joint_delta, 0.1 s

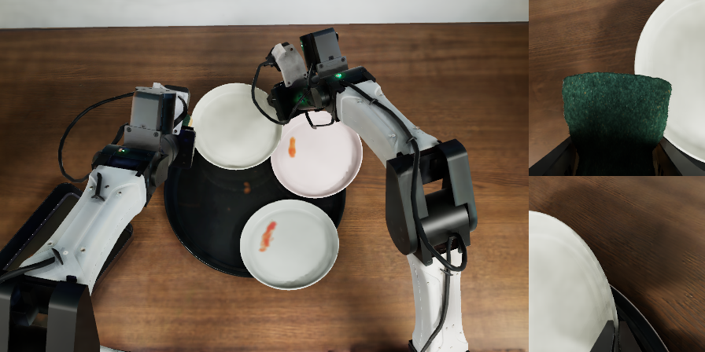R joints 18 132 103 -29 -23 -6, 519 -6 76, 36 53 -77, 57 -78 -26, 3. L joints -12 92 61 -22 -6 1, 413 181 132, 60 -1 -80, -14 -99 -9, 46. Camera 24 27 901, 37 -1 -93, -2 -100 1

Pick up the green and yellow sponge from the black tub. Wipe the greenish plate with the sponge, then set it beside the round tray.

R428371387487505540497 L524470489498523532496
